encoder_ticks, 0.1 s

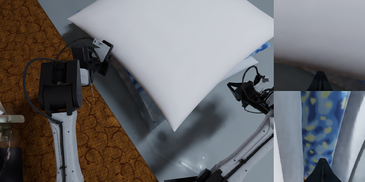R joints -51 155 77 3 -56 10, 366 -407 288, 73 41 -55, -42 -37 -83, 0. L joints -2 158 86 27 30 26, 548 75 297, 59 -52 -62, -65 -76 2, 0. Camera 57 -4 1264, 32 -2 -95, -11 -99 -2
1465,3815,2923,2079,1416,2165,0,2027,3844,3023,2351,2389,2343,0

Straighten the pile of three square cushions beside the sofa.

1458,3807,2901,1993,1428,2139,0,2002,3851,3072,2342,2387,2324,0
